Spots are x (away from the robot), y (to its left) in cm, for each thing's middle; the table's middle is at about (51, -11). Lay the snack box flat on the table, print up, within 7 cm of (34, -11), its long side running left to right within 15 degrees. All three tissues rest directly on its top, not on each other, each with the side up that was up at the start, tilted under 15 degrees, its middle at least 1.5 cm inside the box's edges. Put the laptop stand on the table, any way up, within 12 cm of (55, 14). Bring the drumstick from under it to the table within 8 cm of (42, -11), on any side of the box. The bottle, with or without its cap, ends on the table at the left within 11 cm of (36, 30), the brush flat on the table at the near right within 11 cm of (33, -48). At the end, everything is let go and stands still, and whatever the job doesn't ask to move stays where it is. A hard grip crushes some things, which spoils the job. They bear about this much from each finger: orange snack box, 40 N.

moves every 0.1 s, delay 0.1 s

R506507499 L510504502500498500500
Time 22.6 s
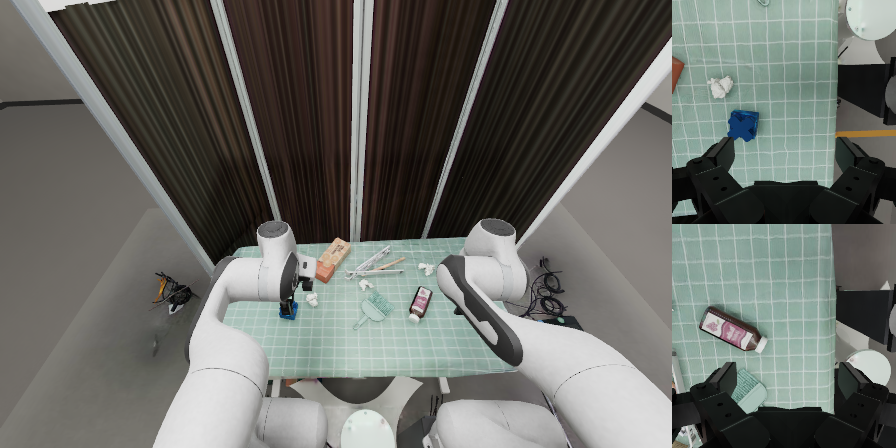C547 R587697347499600499494499400085e582611230 L460696349499600499495499400085e457611232

R512513497 L519508504500495500500
R527528495 L540518509500491500500
R536538493 L552524513500488500500
R542544493 L559527515500486500500
R541544493501500499500 L558525515500486500500
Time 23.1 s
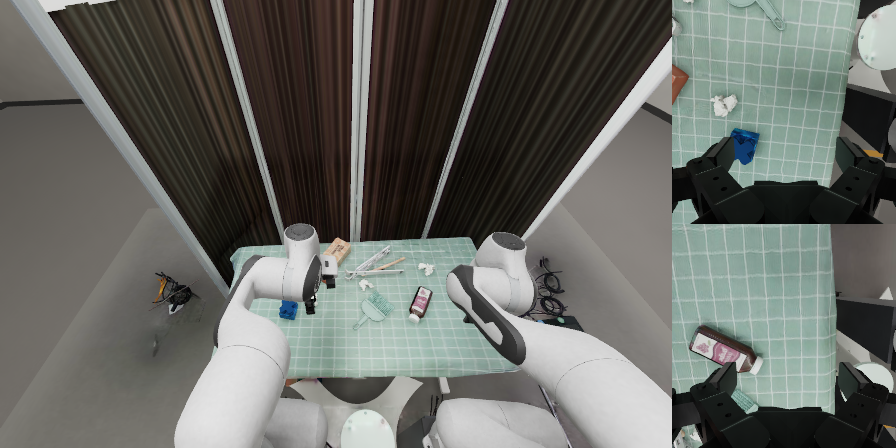C547 R601712344499600498494498400085e582609234 L481705353499600499514499401085e460608241

R541542494 L556523515500486500500
R541543492 L558524514500486500500
R537538494 L558525514500486500500
R532532495 L558525515500486499500
R520521498 L557525515500486500500
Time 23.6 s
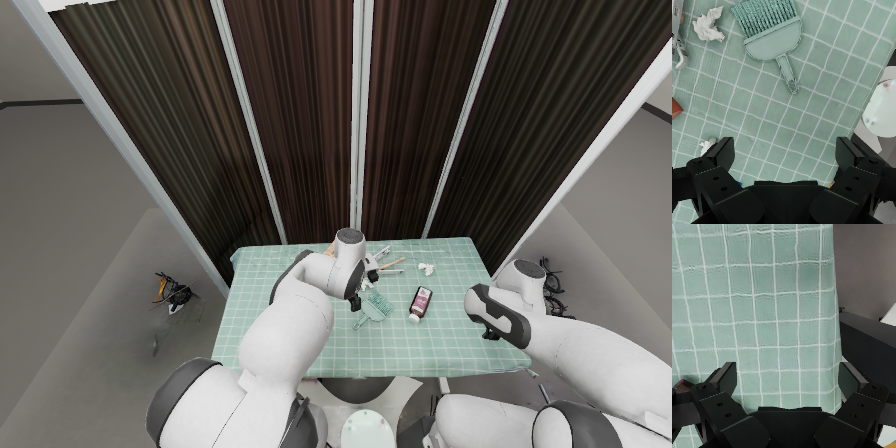C547 R620732340500600499494499400085e584605246 L512718360500600499539499408085e466604264

R513513498 L556525516500486500500
R505505500 L556524515500487501500
R502501500 L556524516501486500500
L557525516501486501500
L558526515500486501500
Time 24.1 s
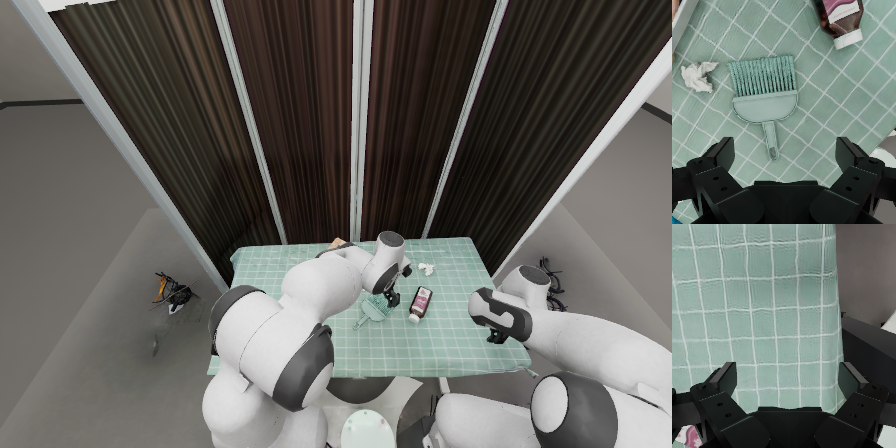C547 R623735340500600499494499400085e586604252 L542731368500600500562499422085e473609291

L558525515500486501500
L557524516500486501500
L556524515500486501500
L557525516500487501500
L548526515501489501500
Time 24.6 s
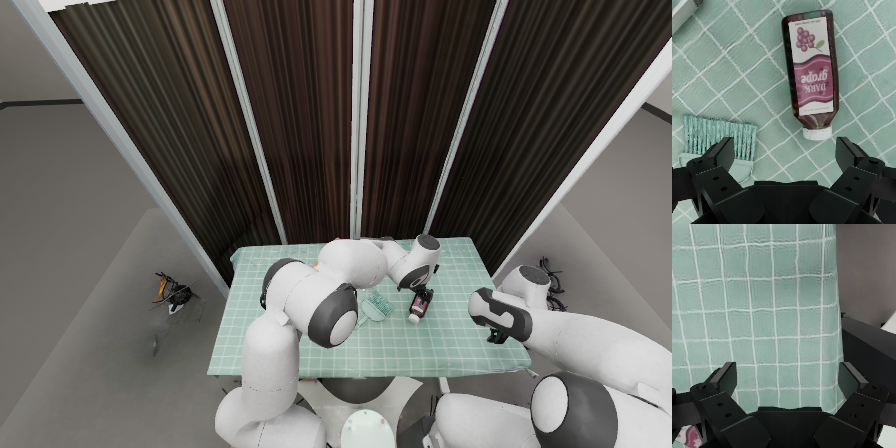C547 R623735340500600499494499400085e586604252 L572744375500600499581499441085e485624313

L539528512501490501500
L519523507500494501500
L507518504
L498507502
L500502501
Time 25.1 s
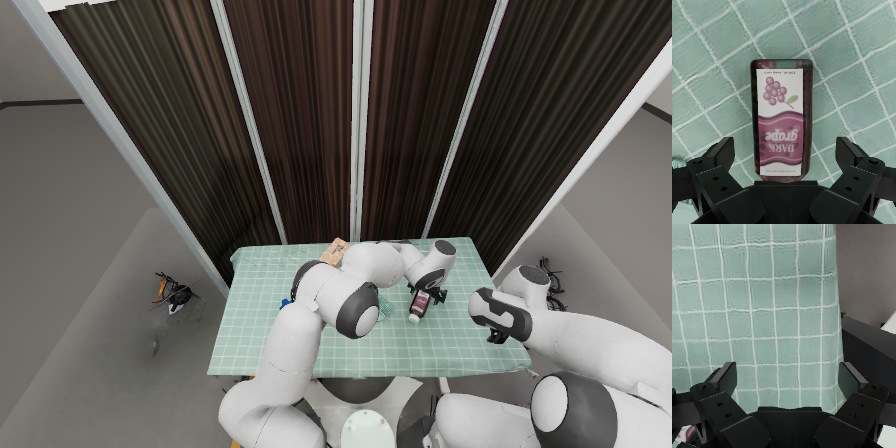C547 R623735340500600499494499400085e586604252 L582755378499600499586500448085e495636321

L501500500
hold
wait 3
L499510501501500500500
L499519501
L500528501
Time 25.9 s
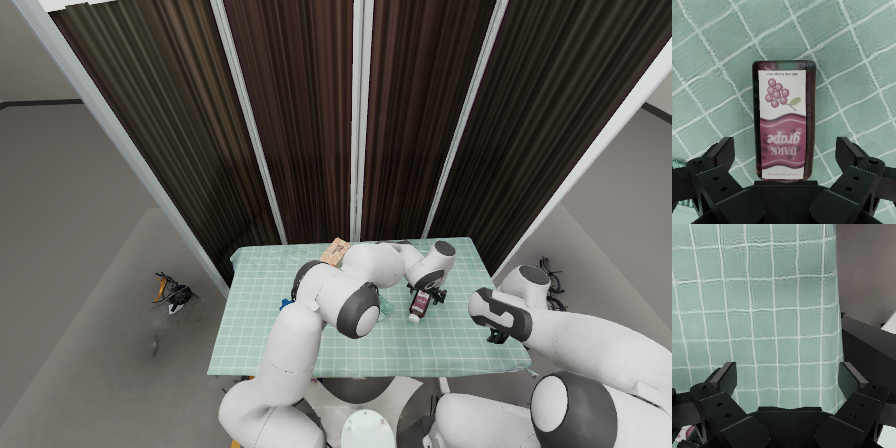C547 R623735340500600499494499400085e586604252 L582758378499600500586501448085e496637321

L501528501
L501519502
L501512501
L501505501501500499460
L501502501500500499460
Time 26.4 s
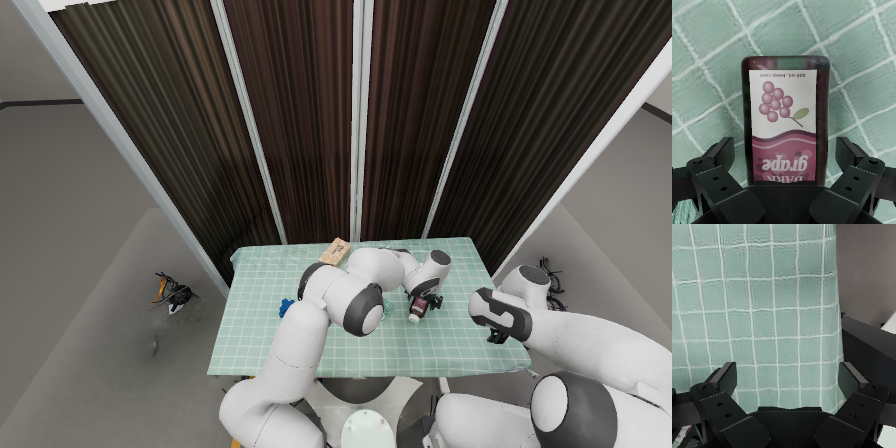C547 R623735340500600499494499400085e586604252 L582768379500600500585500448082e498642324

L500501500500500500460
L500500500500500500460
L501499500500500500460
L501500500500500500460
L500500500500500500460
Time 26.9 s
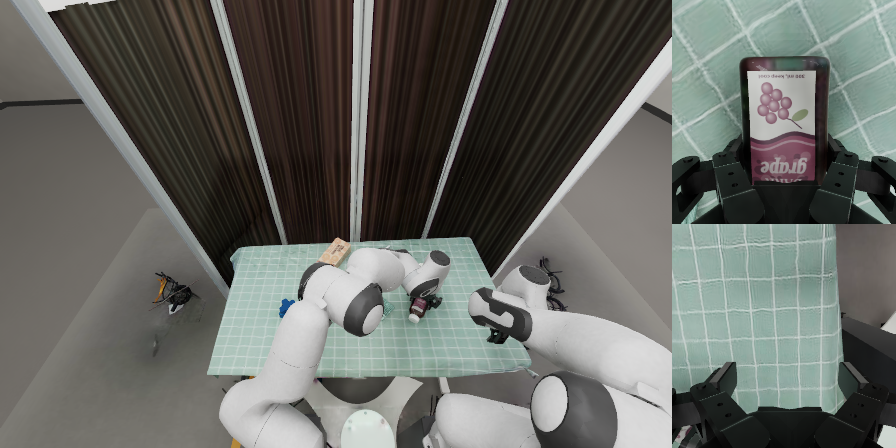C547 R623735340500600499494499400085e586604252 L582768379500600500585500448059e498641323

L498490500500500500460
L495480499
L473477497499499500490
L452481494499497500490
L436490492499496499490
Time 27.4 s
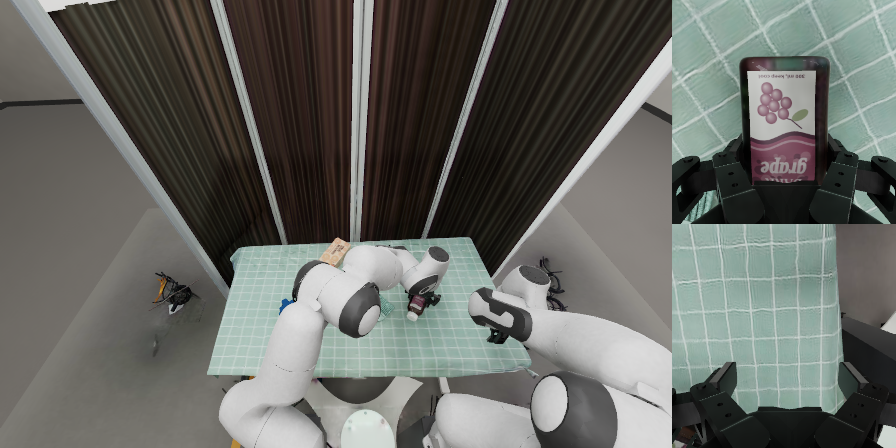C547 R623735340500600499494499400085e586604252 L572761378499600500587501450059e493634320

L436491490500496499490
L437490489500496499490
L438489490500496499490
L436490491500496499490
L436491491500496500490
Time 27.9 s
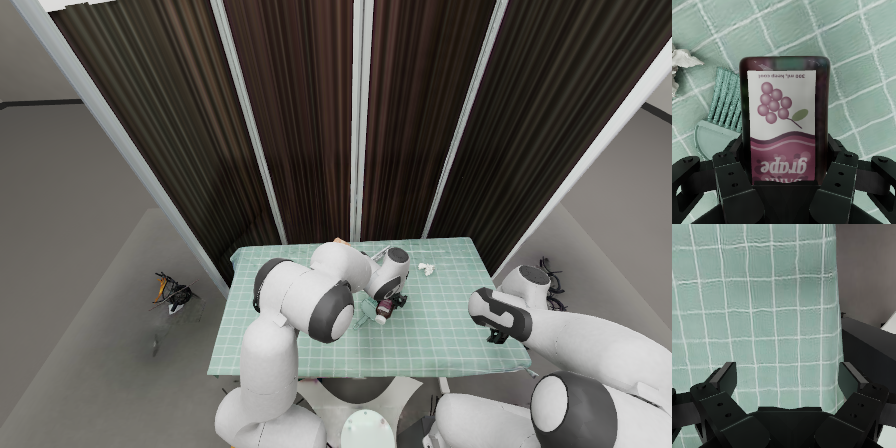C547 R623735340500600499494499400085e586604252 L538757374500600499591500458059e478618310

L437490490501496500490
L437490491501495499490
L436491491500495499490
L436491492500496499490
L438491492500496500490
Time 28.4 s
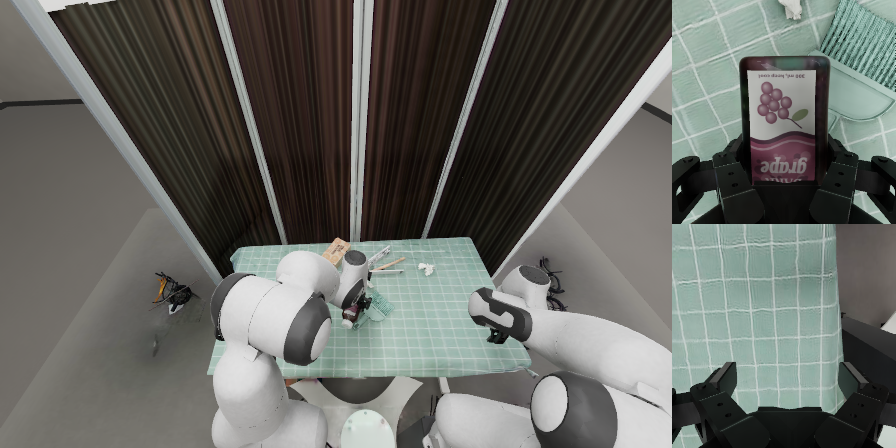C547 R623735340500600499494499400085e586604252 L504753369500600499594500466059e467609296

L438491491501496500490
L437491491500496500490
L436491492501496499490
L436492492500496500490
L436494491500496500490
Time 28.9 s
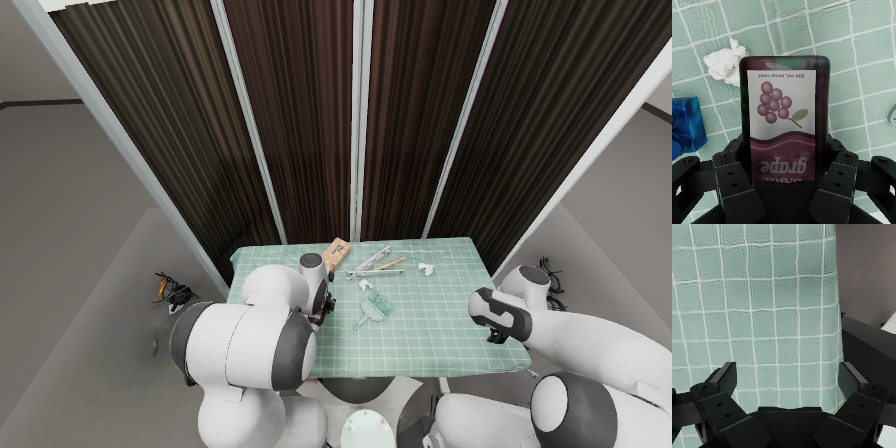C547 R623735340500600499494499400085e586604252 L470749365500600500597500474059e461605284

L437495492500496500490
L436496493500496500490
L436497492500496500490
L436498492500496500490
L439502492500497500490
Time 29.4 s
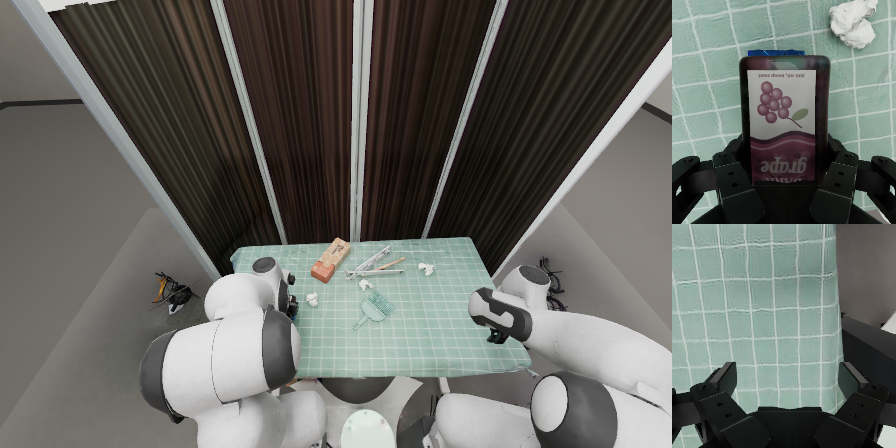C547 R623735340500600499494499400085e586604252 L436747360500600500599500483059e455605282

L443506493500497500490
L459527496500497500490
L473543499
L491544500
L497532502
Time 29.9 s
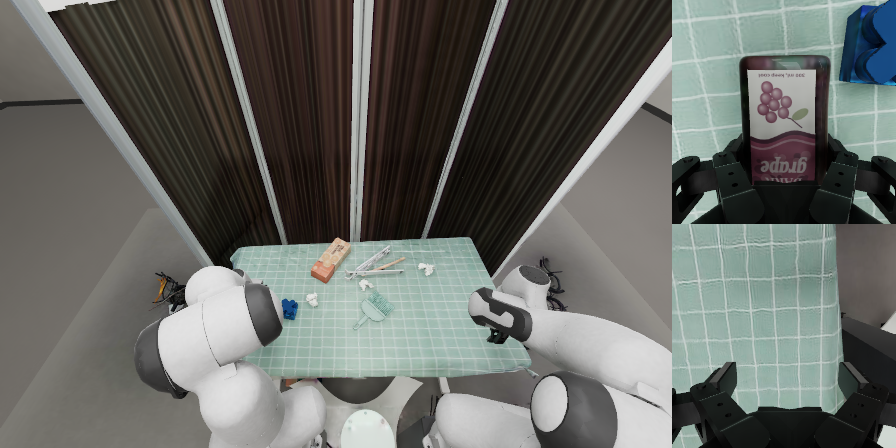C547 R623735340500600499494499400085e586604252 L417763357500600499599500487059e447608293

L499514503
L500510501
L500506500500500500526
L500502500500500500526
L500499501500500500526
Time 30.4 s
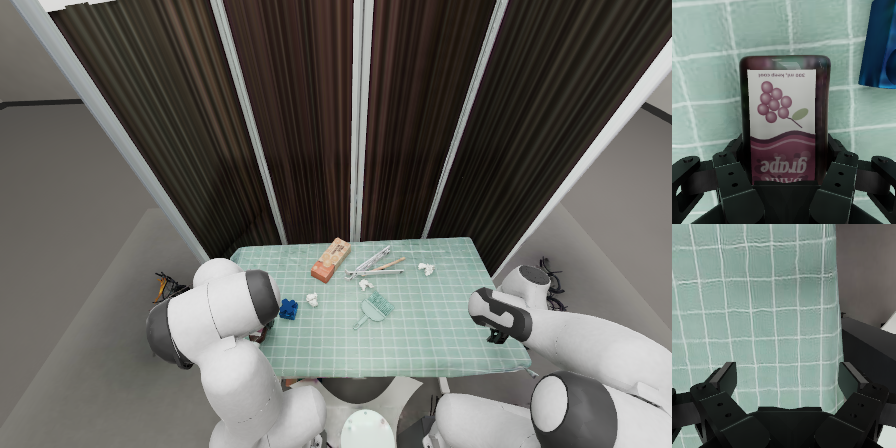C547 R623735340500600499494499400085e586604252 L416768358500600500599500487065e444612301

L500499500500500500520
L501500499500500500511
hold
hold
hold
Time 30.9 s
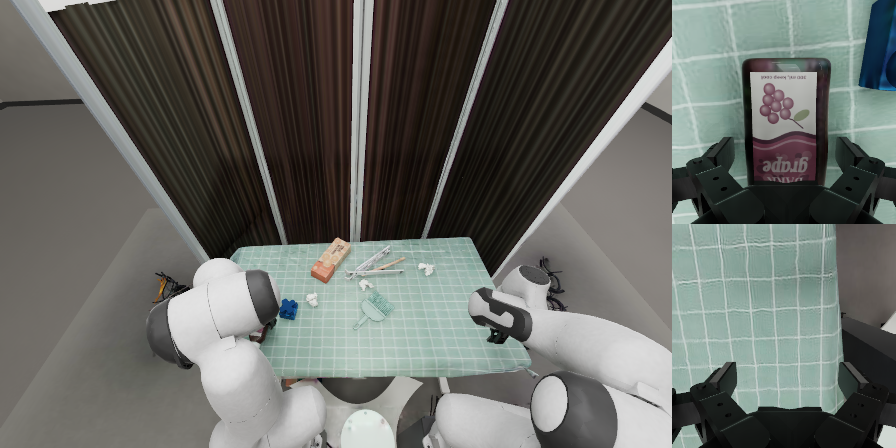C547 R623735340500600499494499400085e586604252 L417767358500600500599500487085e445611300

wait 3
R490502502501497500460 L500489500
R481504504501495500460 L500478500
R459507509501492500463 L512464505500498500477
R446507513500489500472 L525459511499496500477
R437508516500487501481 L545472522499494500480
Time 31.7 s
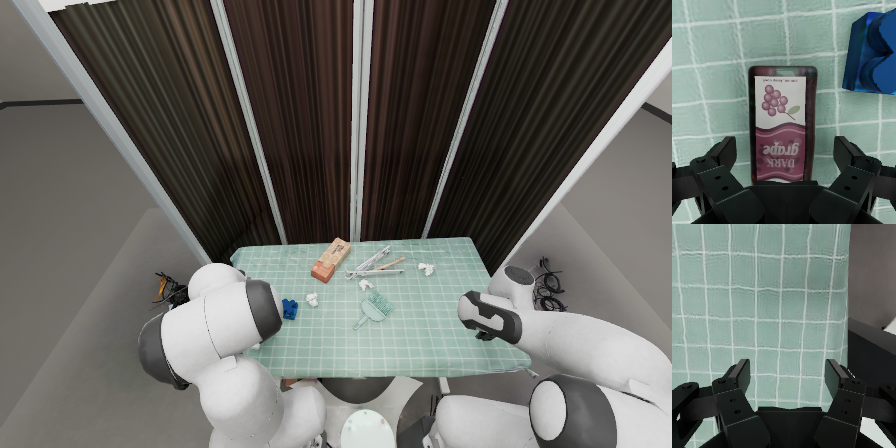C547 R609738343501600500507500400054e586604254 L421755361500600501599500490073e449608293

R439509516500488501490 L554486528499492500489
R441510515501488501500 L558499531499492500500
R440510515501488500500 L557500531499492500500
R440509515500488501500 L554498531500492500500
R441509516499488501500 L555499530500492500500
